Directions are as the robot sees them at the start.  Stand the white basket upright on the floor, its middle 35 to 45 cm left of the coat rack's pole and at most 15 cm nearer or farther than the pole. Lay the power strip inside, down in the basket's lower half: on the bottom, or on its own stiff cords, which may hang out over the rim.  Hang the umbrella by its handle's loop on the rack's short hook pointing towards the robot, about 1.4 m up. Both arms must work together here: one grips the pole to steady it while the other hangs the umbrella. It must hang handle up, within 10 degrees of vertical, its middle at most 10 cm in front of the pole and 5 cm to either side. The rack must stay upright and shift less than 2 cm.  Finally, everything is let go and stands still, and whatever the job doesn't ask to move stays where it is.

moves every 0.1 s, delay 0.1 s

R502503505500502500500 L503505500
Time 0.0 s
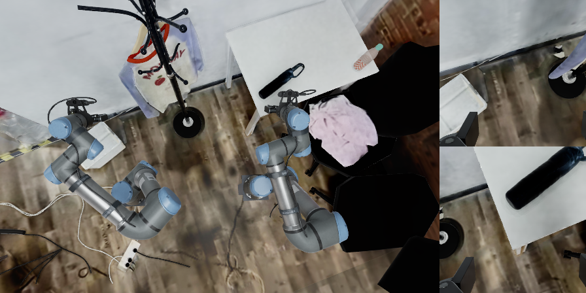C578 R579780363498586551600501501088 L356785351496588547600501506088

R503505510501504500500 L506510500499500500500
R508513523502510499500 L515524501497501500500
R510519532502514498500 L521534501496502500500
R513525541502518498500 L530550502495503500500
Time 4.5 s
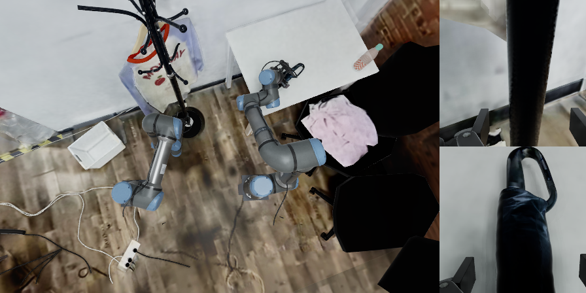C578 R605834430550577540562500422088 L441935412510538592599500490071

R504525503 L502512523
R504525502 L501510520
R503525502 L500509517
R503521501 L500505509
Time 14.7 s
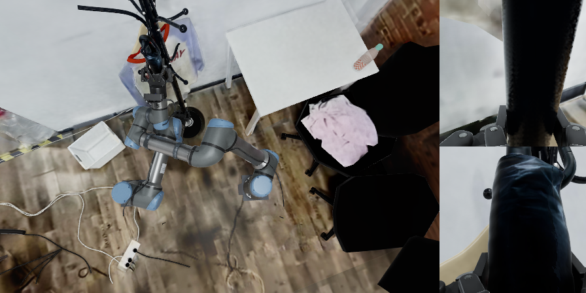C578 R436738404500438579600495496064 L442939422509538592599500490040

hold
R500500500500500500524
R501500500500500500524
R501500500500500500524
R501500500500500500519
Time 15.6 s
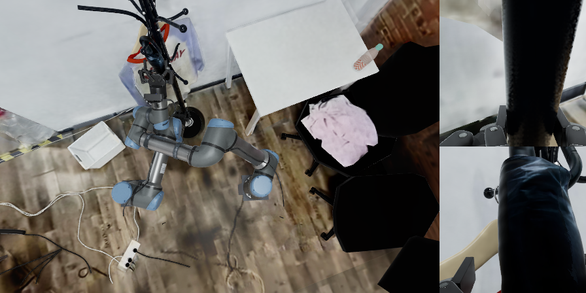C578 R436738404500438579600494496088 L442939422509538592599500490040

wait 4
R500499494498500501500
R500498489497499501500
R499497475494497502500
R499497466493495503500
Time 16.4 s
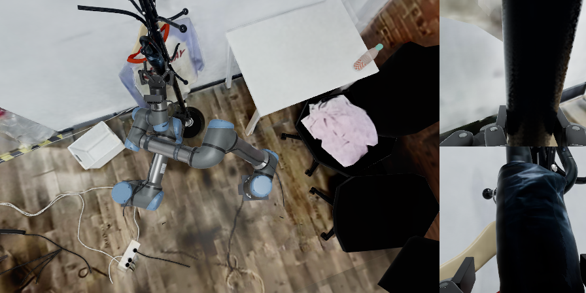C578 R436737401500440580600495497088 L442939422509538592599500490040

R504494458491493503500
R508493459490491502500
R520489458488485500500
R527486458487480498500
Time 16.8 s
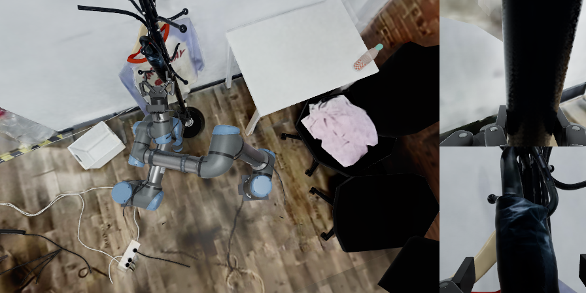C578 R439735387493450586600498507088 L442939422509538592599500490040

R537483458487476497500
R539483459488475497500
R537485463489476497500
R533486466490479497500
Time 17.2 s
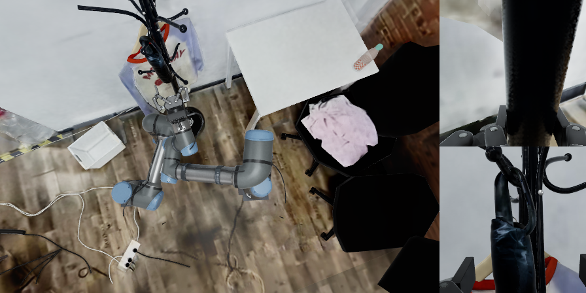C578 R452730372465465587593498536088 L442939422509538592599500490040

R523490476493485498500 L500501500500500500526
R515493484495490499500 L500501500500500500526
R505498494498496499500 L500501500500500500526
R501499497 L500501499500500500519
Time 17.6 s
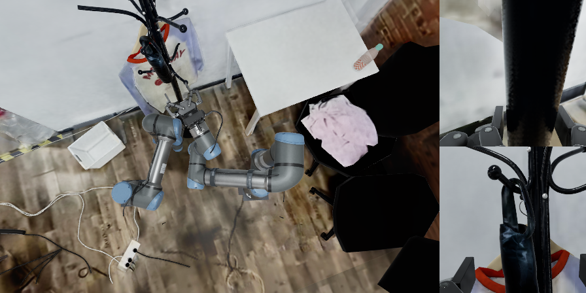C578 R460726364449474582585500553088 L442939422509537592599500490053

R498501499 L500501499500500500507
R498500499
hold
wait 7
L499498495
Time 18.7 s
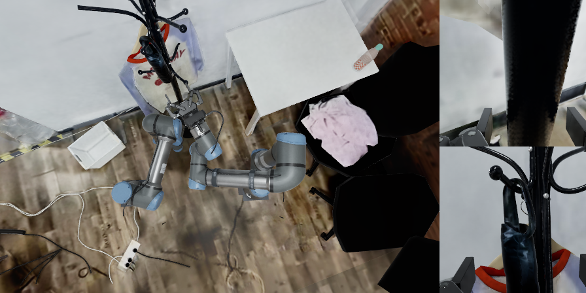C578 R460726363449474582585500553088 L442939422509537592599500490066

L499496489
L497489474
L497483464
L491479448497499499500
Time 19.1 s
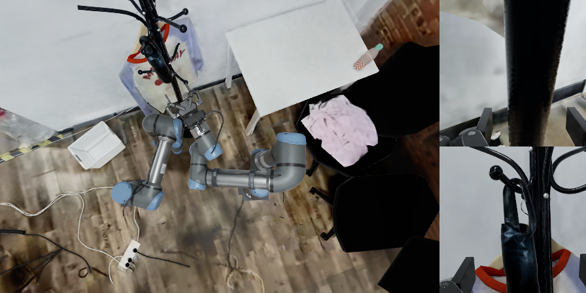C578 R460726363449474582585500553088 L441937415509538592599500490066

L486478440494497499500
L474484437486494498500
L466492441480491498500
L459501449475488497500
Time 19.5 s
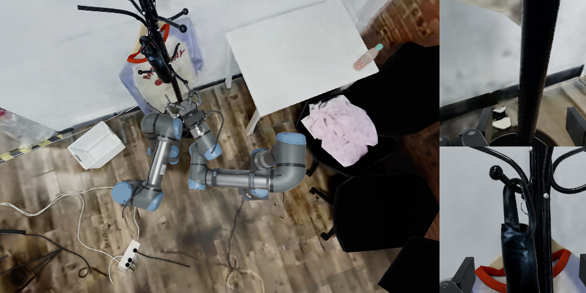C578 R460726363449474582585500553088 L435931393506548587600498495066

L458504456474487497500
L458506460474487497500
L458506460474487496500
L456506462476485495500
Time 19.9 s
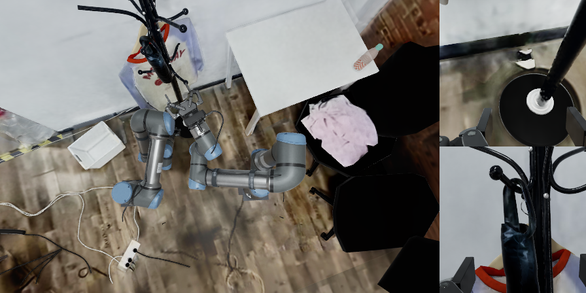C578 R460726363449474582585500553088 L419933376495574567599495512066

L453506464477483494500
L450505467480480494500
L449504469481478494500
L449503474485476493500
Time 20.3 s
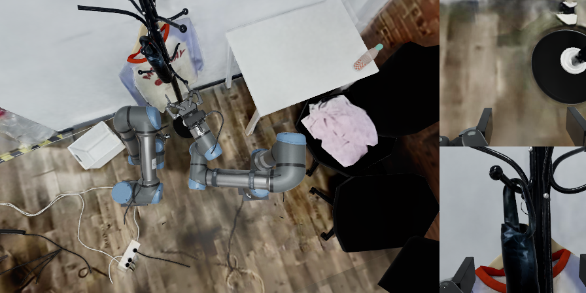C578 R460726363449474582585500553088 L402936363489591541593495536066

L449502477487475493500
L449502481491473493500
L449501483492472494500
L450501487494471494500
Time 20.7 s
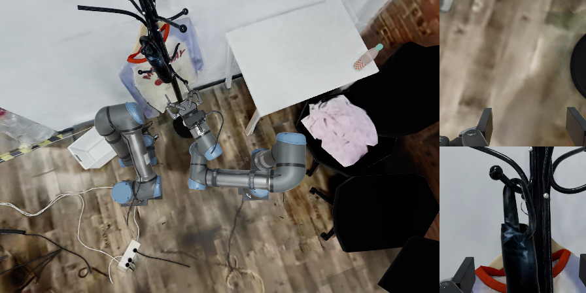C578 R460726363449474582585500553088 L383937355487597522576496565066

L451500489496471494500
L452501491497471495500
L452501491497471495500
L450501492497471496500
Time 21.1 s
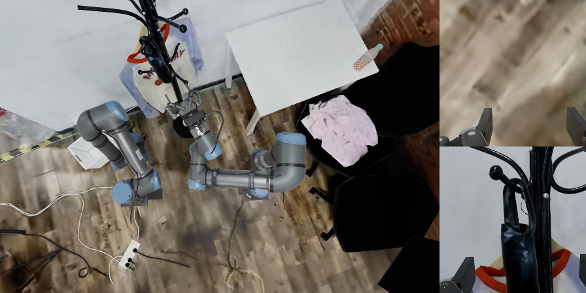C578 R460726363449474582585500553088 L365938350488599511547496588066

L448502491498470497500
L444504490498470499500
L442506489498470501500
L437508489498471503500
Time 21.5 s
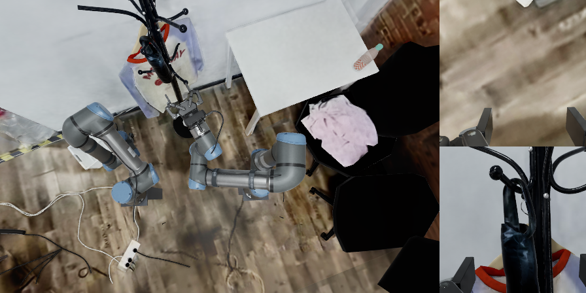C578 R460726363449474582585500553088 L346939347488599503511498599066

L435511488498471505500
L431515486498472508500
L430517485498473510500
L428519485497475513500
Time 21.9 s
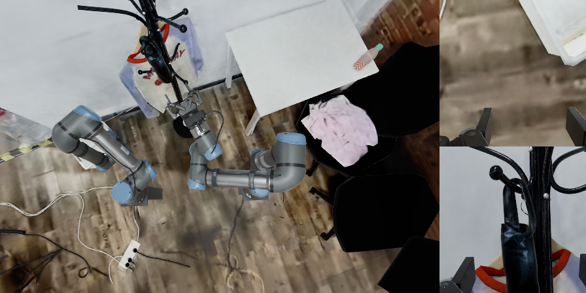C578 R460726363449474582585500553088 L321943342481598496474499597066

L428521485497477515500
L430522485496479517494
L431522484496479517494
L439519487497481514494
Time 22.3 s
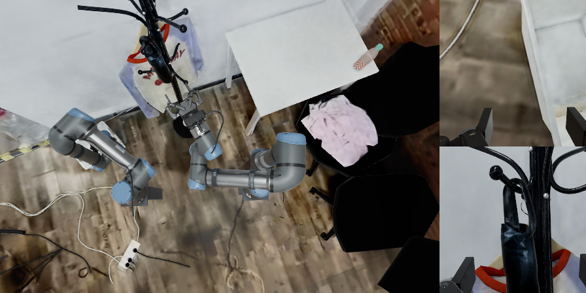C578 R460726363449474582585500553088 L295951337465592484448495585063

L448516488498484512500
L466511492498490508500
L478508494498493505500
L490503497499497502500
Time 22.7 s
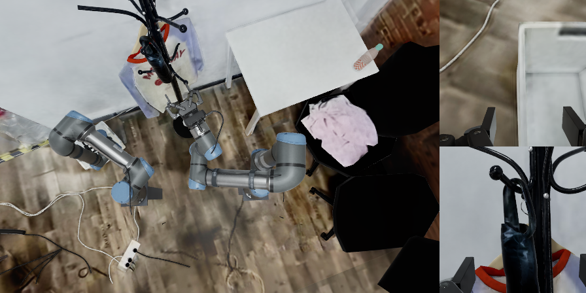C578 R460726363449474582585500553088 L278956333456586474434489575060

L496501498
hold
hold
hold
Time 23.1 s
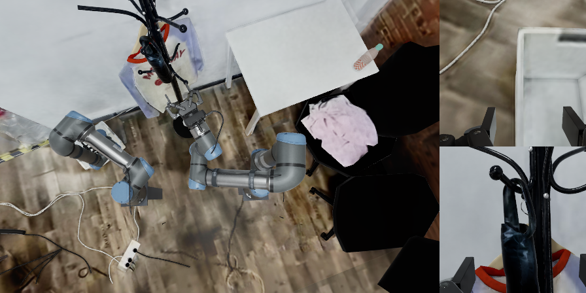C578 R460726363449474582585500553088 L276957333455585472433489573060

L500506499502500497500
L499511500504501495500
L499525501510502489500
L499534503514503486500
L499543503517503482500
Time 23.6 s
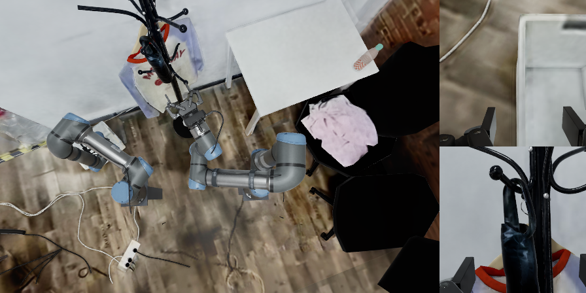C578 R460726363449474582585500553088 L276963333463591480433489574060

L499545503518504480500
L499545503516504482500
L499542503514503484500
L499535503509502490500
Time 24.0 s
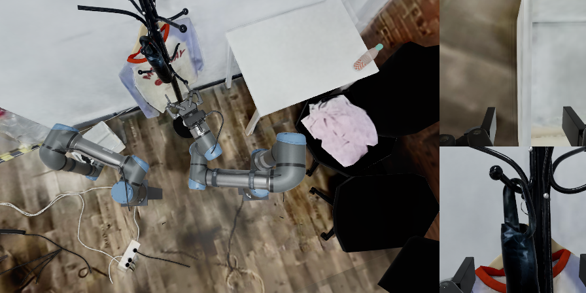C578 R460726363449474582585500553088 L276979334485599502434489574060

L498530502506501493500
L499527502502501498500
L498527502
L499522502
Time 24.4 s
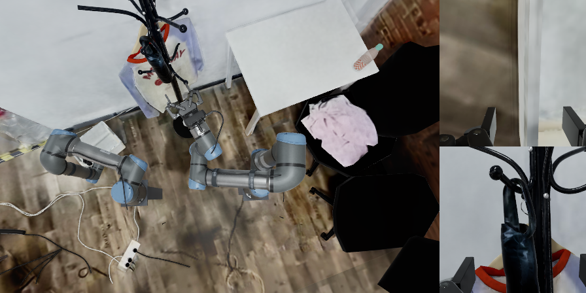C578 R460726363449474582585500553088 L275990335493599509434489575060

L498517502
L499509501
L499504501
L500500500500500500460
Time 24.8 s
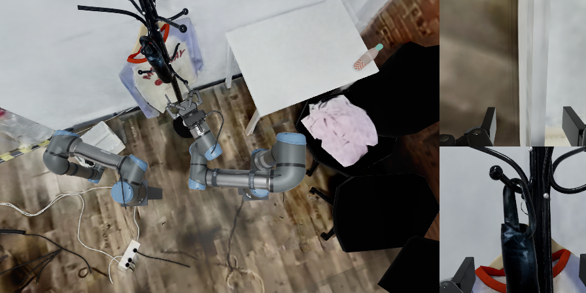C578 R460726363449474582585500553088 L275996335492599509434489575060

L500500500500500500460
L500500500500500500460
L500500500500500500460
L500500500500500500473
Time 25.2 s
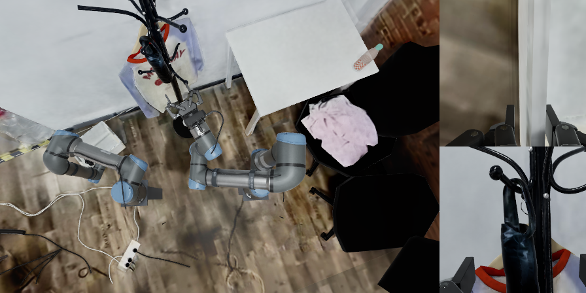C578 R460726363449474582585500553088 L275996335492599509434489575022

L500500500500500500482
L500500500500500500488
L500500500500500500488
L500500500500500500488
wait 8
L500494500
L500487500
L503479500500504500490
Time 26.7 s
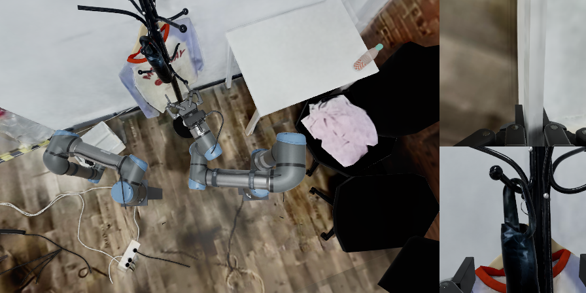C578 R460726363449474582585500553088 L275995335493599508434489575012

L504474500501508500490
L511481498501518500490
L515489496501524500490
L520497495500529501490
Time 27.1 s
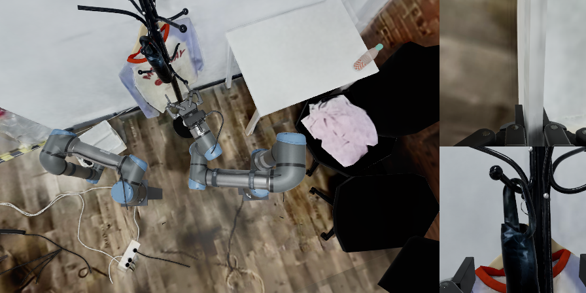C578 R460726363449474582585500553088 L279988334494599510446489583012

L521497495500529501490
L520497498500530501490
L522498499500530500490
L521499505500530500490
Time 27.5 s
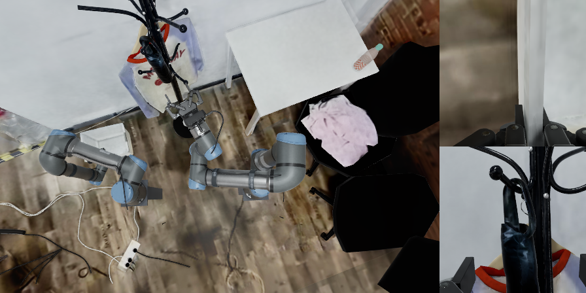C578 R460726363449474582585500553088 L287988333498599511481489598012

L521499510501530500490
L520499518501530500490
L520499521500530500490
L519499529500531500490
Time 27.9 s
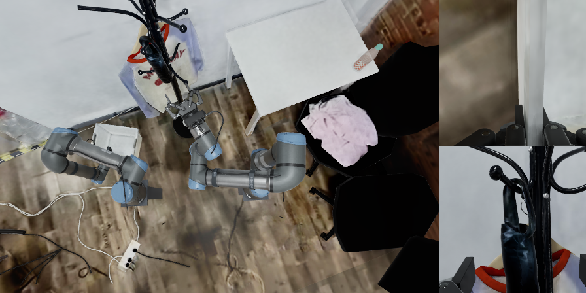C578 R460726363449474582585500553088 L295988336503599511519489598012

L517499533500531500490
L517499540501530500490
L517500543501530500490
L517500546501530500490
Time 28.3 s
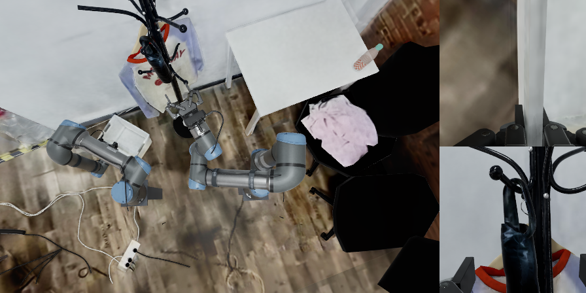C578 R460726363449474582585500553088 L302988349507599509555489583012

L517500547500530501490
L514503541500526501490
L511506534500521501490
L506512520501513500490
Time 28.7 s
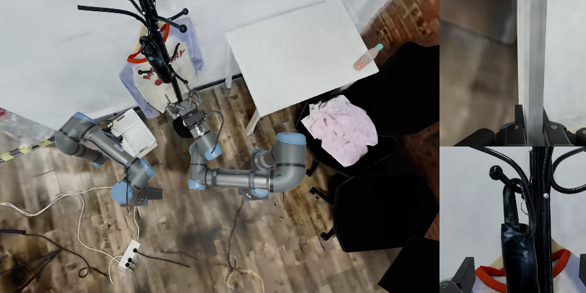C578 R460726363449474582585500553088 L308989364509599506580489558012

L505515512500507500490
L502516504
L501514503
L500509500
